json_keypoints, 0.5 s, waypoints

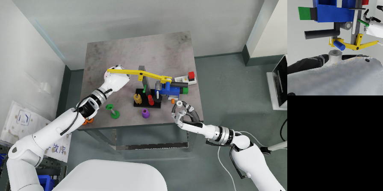R 463 -123 173, 88 47 4, -47 88 3, 21, tips -39 129 188, -45 169 207, -50 121 152, -70 125 143, -91 130 136. L 614 148 104, 58 7 -81, 52 -80 30, 33, tips 21 94 202, 22 163 214, 33 118 159, 55 122 155, 77 127 151. Camera 123 -129 908, 44 18 -88, 9 -98 -15
{"right": {"points": [356.9, -179.0, 167.8, 472.6, -141.3, 172.3, 453.4, -105.0, 173.7], "thumb": [-38.5, 128.5, 188.2], "index": [-45.0, 169.2, 207.4], "middle": [-50.0, 121.4, 151.9], "ring": [-70.3, 125.1, 143.3], "little": [-91.0, 130.4, 135.8]}, "left": {"points": [544.3, 140.0, 201.1, 627.6, 126.8, 111.7, 600.3, 169.1, 95.6], "thumb": [21.4, 94.3, 202.0], "index": [22.1, 162.9, 213.8], "middle": [33.0, 118.1, 159.2], "ring": [54.8, 121.7, 154.6], "little": [76.7, 126.8, 151.0]}}

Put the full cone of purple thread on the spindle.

{"right": {"points": [357.0, -179.0, 167.6, 467.7, -132.0, 172.7, 458.4, -114.3, 173.4], "thumb": [-38.6, 128.1, 188.4], "index": [-45.1, 169.0, 207.4]}, "left": {"points": [472.4, 101.2, 177.7, 568.5, 74.2, 103.9, 547.6, 130.5, 83.4], "thumb": [21.3, 93.1, 202.0], "index": [22.1, 164.1, 214.0]}}
